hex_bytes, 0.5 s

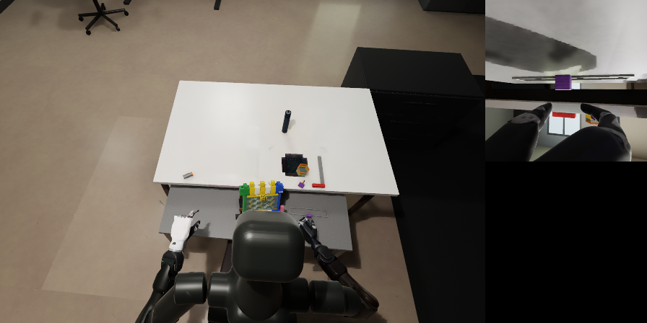R 346 1314 463, 33 41 85, -94 2 35, 35, tips -10 83 174, -11 136 187, -17 88 124, -37 96 123, -56 103 119. L -189 1119 408, 48 53 70, -7 -77 63, 45, tips -11 88 166, -12 156 169, 6 108 114, 22 106 114, 43 109 112. Camera 1281, 1 85 53, 100 -1 0

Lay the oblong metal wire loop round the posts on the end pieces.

8D77E387E6957646DD992800800800800800800800800800800800800800800800800800800800800800809800800800800800800800800800800800800800800800
